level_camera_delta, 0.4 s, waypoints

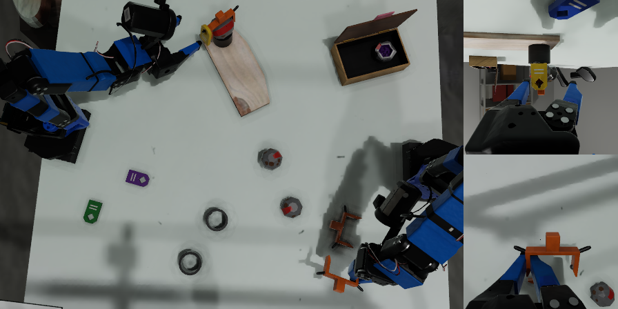R 192 645 -86, -22 93 -30, -93 -11 35, 4. L -75 642 310, 76 42 50, -55 0 84, 49. Camera 722, 0 99 16, 100 0 0

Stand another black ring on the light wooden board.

R500500500500500500496 L512510382495551513502
